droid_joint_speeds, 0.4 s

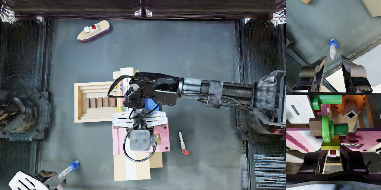R joints -10 28 -12 45 85 -110, -71 8 156, -71 -1 -70, 4 -100 -2, 21. L joints -46 -10 31 1 69 79, -200 265 141, 2 -1 -100, -60 -80 0, 26. Camera 0 1 699, 12 0 -99, 1 -100 0

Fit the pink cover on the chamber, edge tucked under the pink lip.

[0.00, 0.00, 0.00, 0.00, 0.00, 0.00, 0.65, 0.00, 0.02, 0.05, 0.00, -0.07, -0.01, 0.59]
